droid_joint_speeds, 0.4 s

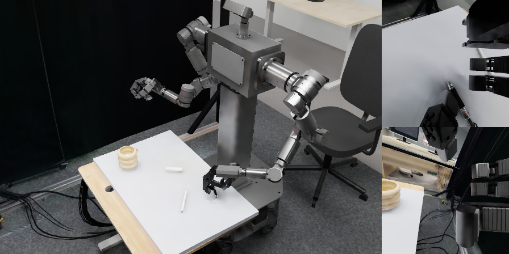R joints -112 108 -139 105 51 113 129, 361 -432 286, 93 -1 -37, 14 94 31, 37, tips -60 -68 135, -68 -112 134, -43 -129 133, -5 -90 64. L joints -52 -92 -100 84 -116 -64 -19, 283 214 50, 15 10 -98, 93 -36 11, 33, tips -58 87 124, -60 124 119, -38 151 126, -11 105 32. Camera 1163 1305 1367, -46 -69 -56, -83 56 0

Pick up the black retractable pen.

[0.00, 0.00, 0.00, 0.00, 0.00, 0.00, 0.00, 0.70, 0.000, 0.000, 0.000, 0.000, 0.000, 0.000, 0.000, 0.000, 0.000, 0.000, 0.000, 0.000, 0.02, -0.05, 0.28, -0.03, 0.02, 0.16, 0.17, 0.74, 0.000, 0.000, 0.000, 0.000, 0.000, 0.000, 0.000, 0.000, 0.000, 0.000, 0.000, 0.000]
